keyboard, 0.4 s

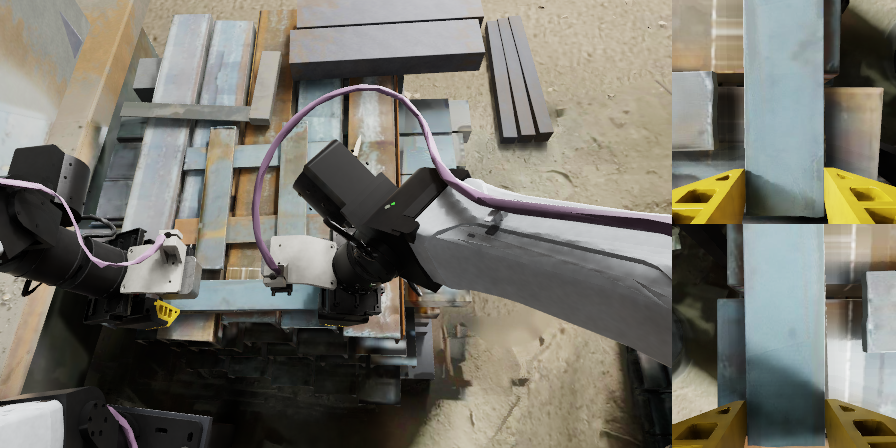R -37 530 150, -40 92 -2, -1 2 100, 39. L -237 532 150, 41 91 -1, 1 -1 -100, 39. Camera 554, -5 91 41, 100 5 0

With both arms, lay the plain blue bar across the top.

R> a2 r38 w31 x39 L> a2 r40 w31 x39
